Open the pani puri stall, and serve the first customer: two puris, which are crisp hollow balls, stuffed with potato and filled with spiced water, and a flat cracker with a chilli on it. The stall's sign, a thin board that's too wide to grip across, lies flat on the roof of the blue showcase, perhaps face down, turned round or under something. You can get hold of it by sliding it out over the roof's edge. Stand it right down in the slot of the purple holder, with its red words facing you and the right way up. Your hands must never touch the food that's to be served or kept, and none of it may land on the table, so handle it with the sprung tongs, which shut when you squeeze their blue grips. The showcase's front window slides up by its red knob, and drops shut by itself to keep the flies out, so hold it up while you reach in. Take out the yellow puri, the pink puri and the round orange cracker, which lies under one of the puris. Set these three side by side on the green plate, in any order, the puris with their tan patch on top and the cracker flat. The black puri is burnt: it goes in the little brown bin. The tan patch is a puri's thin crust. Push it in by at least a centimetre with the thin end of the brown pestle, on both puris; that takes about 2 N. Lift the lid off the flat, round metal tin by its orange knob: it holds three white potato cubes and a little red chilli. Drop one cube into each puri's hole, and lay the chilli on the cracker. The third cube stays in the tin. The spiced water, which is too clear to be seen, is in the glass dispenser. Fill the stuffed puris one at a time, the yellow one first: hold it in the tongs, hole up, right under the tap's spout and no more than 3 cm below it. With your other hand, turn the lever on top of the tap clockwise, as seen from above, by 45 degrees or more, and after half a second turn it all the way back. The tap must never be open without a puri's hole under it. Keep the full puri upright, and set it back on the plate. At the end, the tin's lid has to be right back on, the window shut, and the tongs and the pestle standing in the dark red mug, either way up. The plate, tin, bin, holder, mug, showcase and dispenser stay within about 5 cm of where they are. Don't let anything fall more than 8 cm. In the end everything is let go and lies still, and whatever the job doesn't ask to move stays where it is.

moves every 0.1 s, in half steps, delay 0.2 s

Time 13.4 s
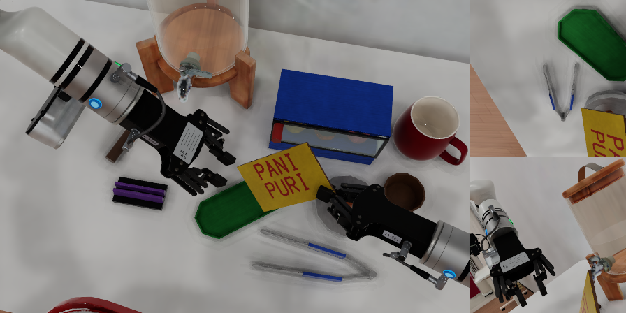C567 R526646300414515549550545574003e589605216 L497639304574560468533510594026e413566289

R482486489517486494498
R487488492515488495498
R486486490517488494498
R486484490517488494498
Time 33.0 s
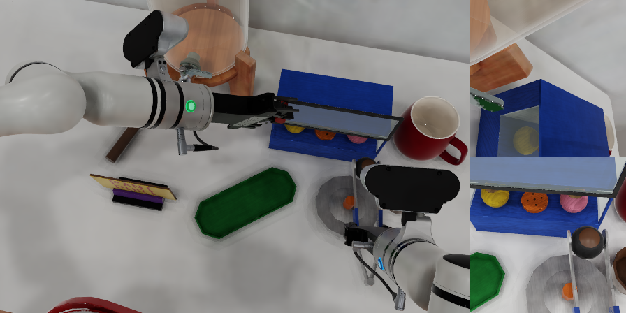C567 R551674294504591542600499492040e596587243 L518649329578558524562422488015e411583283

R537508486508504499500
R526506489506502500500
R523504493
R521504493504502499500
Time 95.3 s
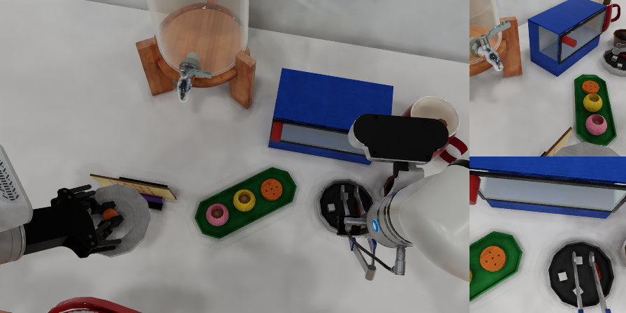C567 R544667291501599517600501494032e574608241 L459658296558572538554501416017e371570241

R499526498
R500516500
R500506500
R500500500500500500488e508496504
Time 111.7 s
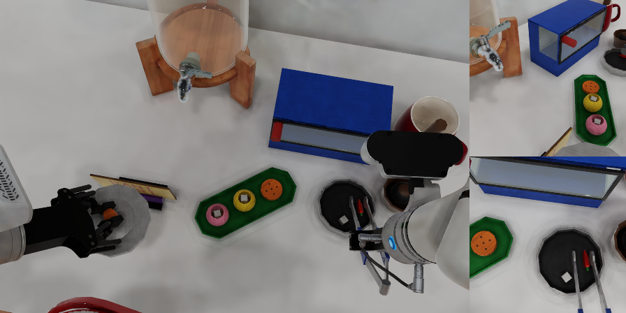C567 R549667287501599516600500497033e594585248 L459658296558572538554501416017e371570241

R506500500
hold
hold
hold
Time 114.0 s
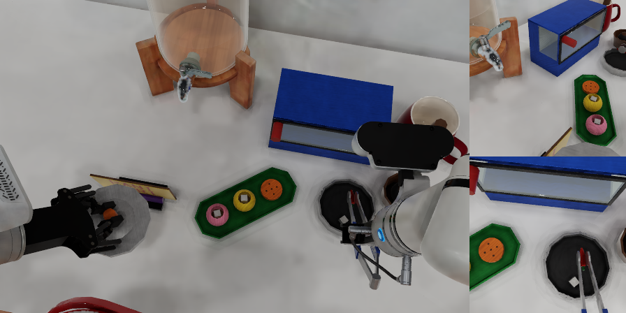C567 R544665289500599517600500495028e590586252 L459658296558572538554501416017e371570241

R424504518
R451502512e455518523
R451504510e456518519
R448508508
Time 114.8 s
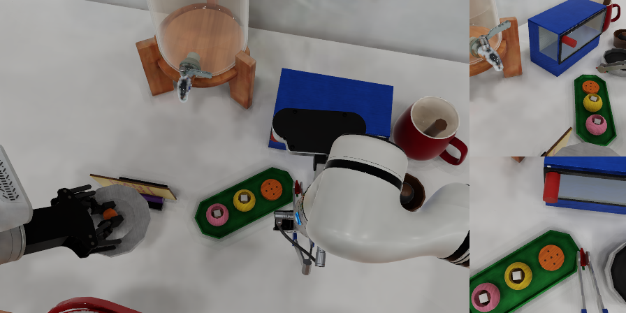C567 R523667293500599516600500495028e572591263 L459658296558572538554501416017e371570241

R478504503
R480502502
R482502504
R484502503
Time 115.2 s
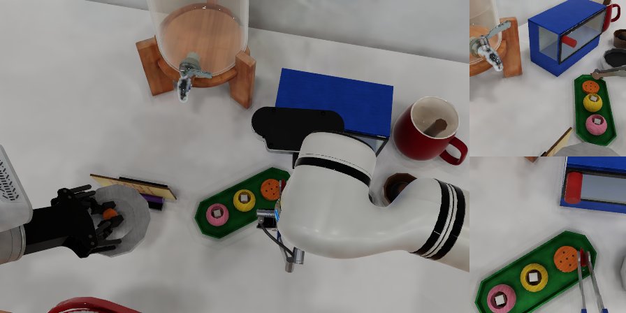C567 R518668294500599516600500495028e567592265 L459658296558572538554501416017e371570241

R484504503
R484504503
R490502501
R494500502
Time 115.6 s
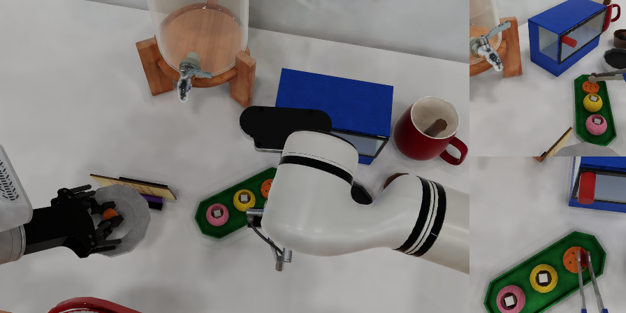C567 R515668295501599516600500495028e565592266 L459658296558572538554501416017e371570241

hold
hold
hold
hold
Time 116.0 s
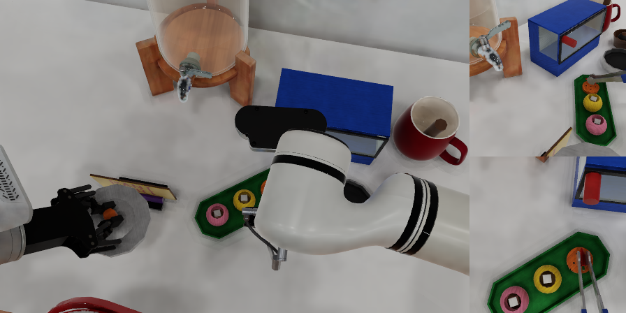C567 R514668295501599516600500495028e564592266 L459658296558572538554501416017e371570241

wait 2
R500506500
R500510500
R501514497
R502514499
R502508499
hold
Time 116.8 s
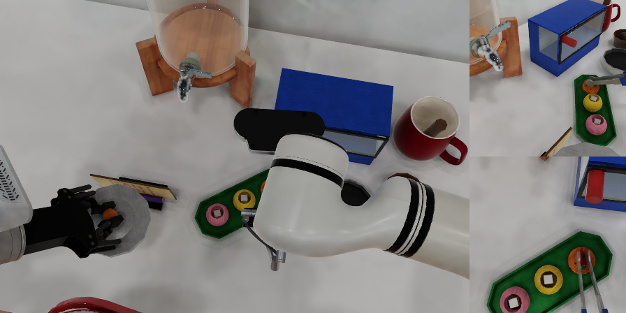C567 R514670295500599516600500496028e564593266 L459658296558572538554501416017e371570241

R499500498500498500514
hold
R500500500500500500496
R500500500500500500489
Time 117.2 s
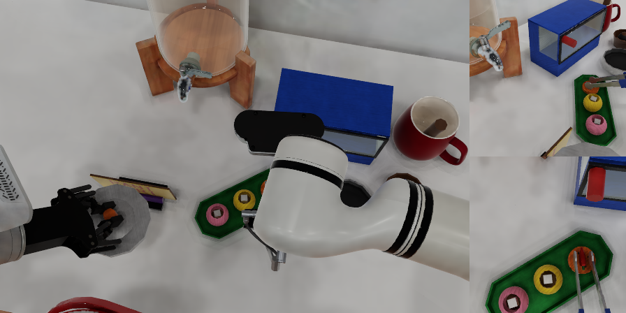C567 R514671295500599516600500496036e564593265 L459658296558572538554501416017e371570241

R500500500500500500492
hold
hold
hold
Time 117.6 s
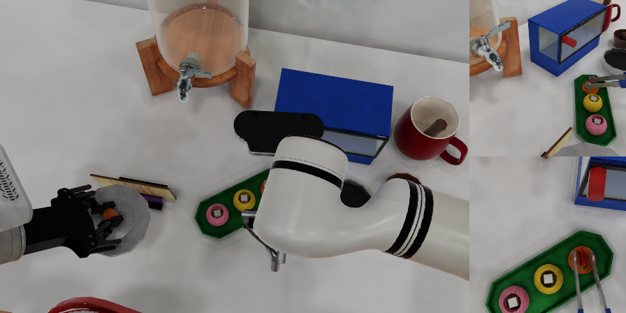C567 R514671295500599516600500496032e564593265 L459658296558572538554501416017e372571241

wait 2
R502476499 L527500504499502498490
R504450501502498499500 L554500505
R513452506508492504511 L576496507503504497490
R523468507513486506511 L581498503503506497490
R531478505513486506507 L577500504501506496490
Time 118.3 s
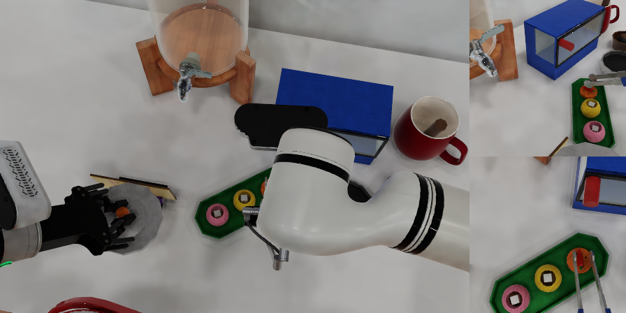C567 R515665295500598518600501498034e565591266 L465658296558572538554501416017e374576243

R533482506515484506500 L578502506501506496490
R536486507515482508500 L576506509e553574514
R538486507515482508500 L578506508501504497490e559574512
R538488507516484505500 L582508505501506496490
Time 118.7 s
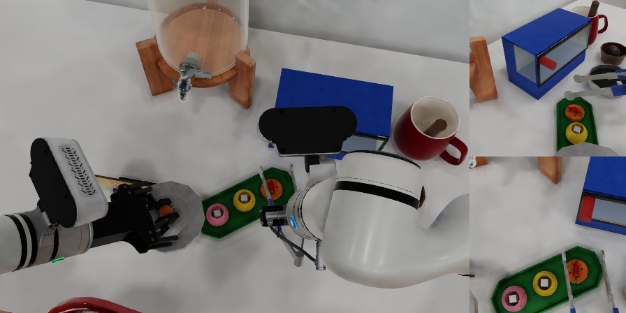C567 R519660296491596526599506511044e576590261 L480659297561571536551501414017e381589247

R536490507516484505500 L580510508501506496490
R533490506515482508500 L578510506501506497490
R536490507516482505500 L576514507501506497490
R538490507516484505500 L576516507501506497490e566542510
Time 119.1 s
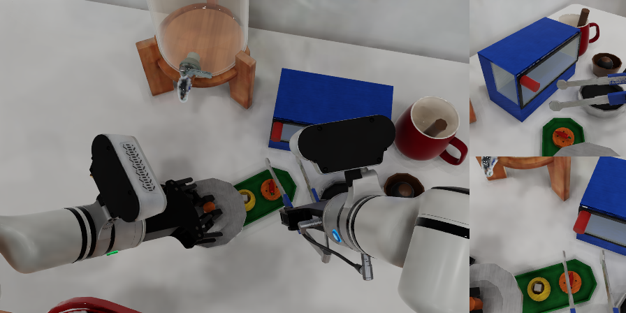C567 R525658297482592535596509525044e589588252 L494661299563570535548500412017e393601251

R535492505516484505500 L576516507501506497490e568538507
R537492509516484505500 L577516504499504496490
R537490511518484505500 L576518509501506496490
R539490510516486505500e533472433 L576518509501506496490
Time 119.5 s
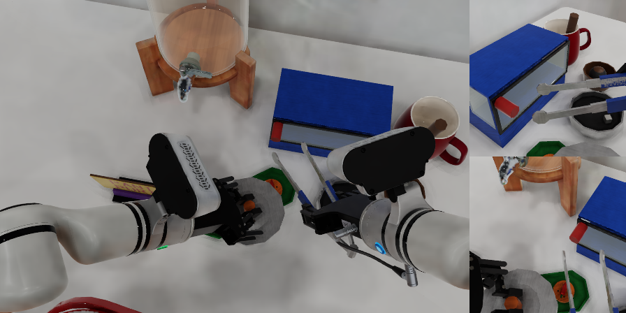C567 R531656299473586543591509540044e600584239 L509665301565569533545500411017e405608254

R542488512516486503500 L574518507501506497490
R543486515516486503500 L576518507501506497490
R544486517518486503500 L575518511503506497490
R539490517515490501500 L573516510501506496490
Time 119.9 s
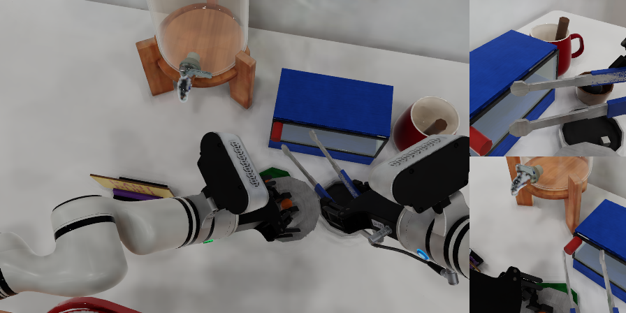C567 R537653301463579550585506553044e607577227 L522670303567568531542500409017e417610259

R530492513511494501500 L563512507501506496490
R523490512507496502500 L552510506
R518492509505496503500 L544508505
R514492510504496501500 L532504502e527484525
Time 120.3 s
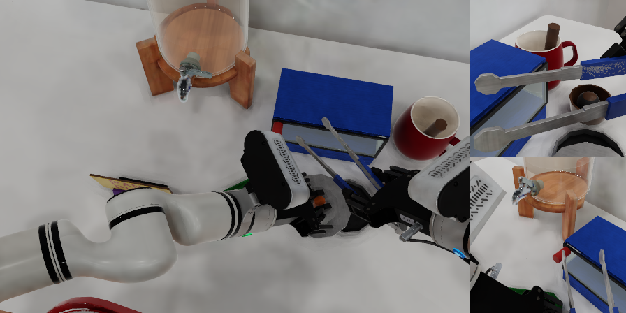C567 R543651304458573554580501560044e610569223 L535674306569566529539500408017e428610263

R508496506 L528502501499504498490e520482529
R504496505e500504494 L520504508504506501490
Re499508492 L515504508
L519502500
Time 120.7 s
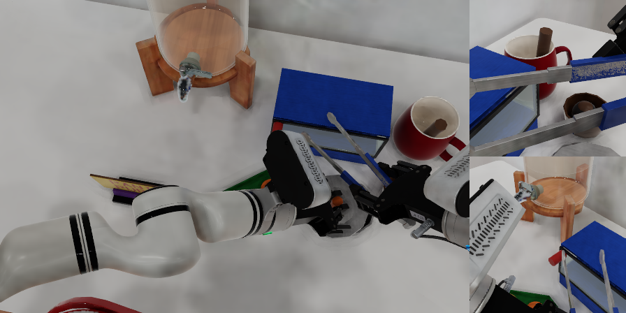C567 R545650305457571555578500562044e610564224 L541675306570566528537500407017e434608266

L519500500e516486518
L517502501e516482522
L515500508504504499490
L508500506
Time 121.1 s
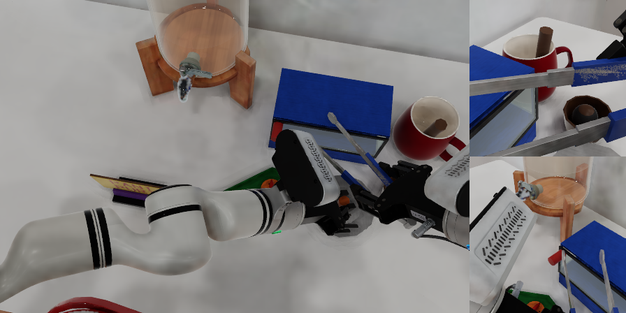C567 R545650305457572555579500562044e610565223 L544676306570566528538499407017e437607268

L503500503
hold
hold
hold
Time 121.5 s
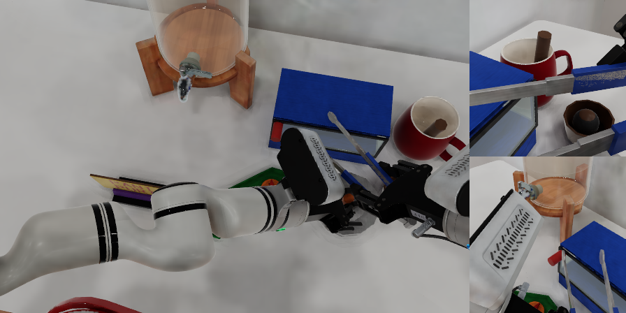C567 R545650305457571555579500562044e610565223 L546676307571565528536500407017e439605270

hold
L500506500
L498512501
L499512498
L506508498
L511508501501500502490
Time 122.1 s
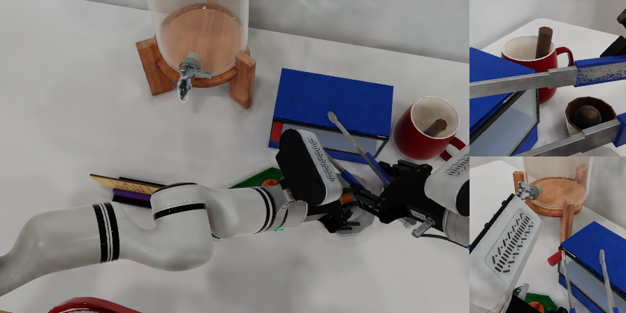C567 R545650305457571555579500562044e610565223 L545678308571565528536500407017e439605270

L513506502499500504490e523480518
L513504502497502505490e526474523
L509504508499504511490
L504510505494498515490
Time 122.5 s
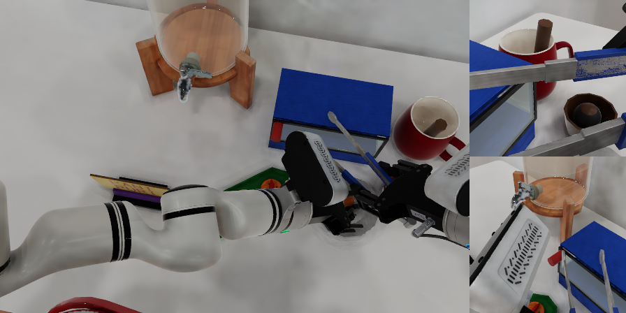C567 R545650305457571555579500562044e610565223 L547680307569567527537500407017e443603271

L504506501497500509490
Le509488508
hold
L500500500
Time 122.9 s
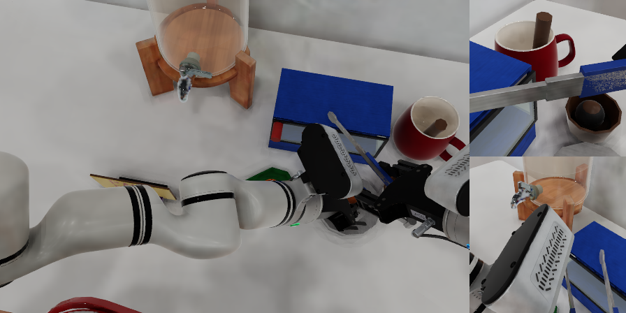C567 R545650305457571555579500562044e610565223 L548681308565572525536500407017e447599274

hold
hold
hold
L500500500500500500514
L500500500500500500514
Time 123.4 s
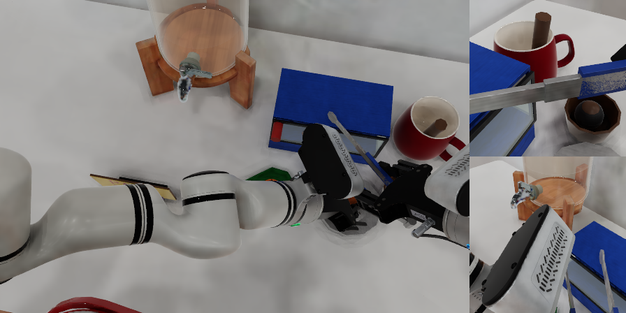C567 R545650305457571555579500562044e610565223 L548681308565572525536500407017e448598275

L500500500500500500511
hold
hold
hold
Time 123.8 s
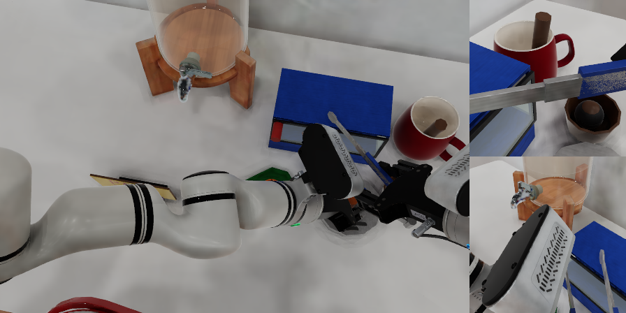C567 R545650305457571555579500562044e610565223 L548681308565572525536500407029e447598275

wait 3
L488476495
L479454492
L450450508492480494494
L425458522481460487494
L406464533473442481500
